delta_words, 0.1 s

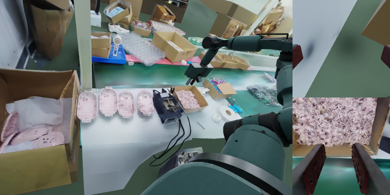R 437 500 662, 0 100 0, -94 0 -35, 27. L -464 828 -148, -38 84 39, 72 0 69, 86. Base. Head -47 55. Camera 641, 21 72 67, 96 -28 0

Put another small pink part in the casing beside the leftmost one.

R down 12 tipaway 0 close 1 L right 0 B500500500 E500500
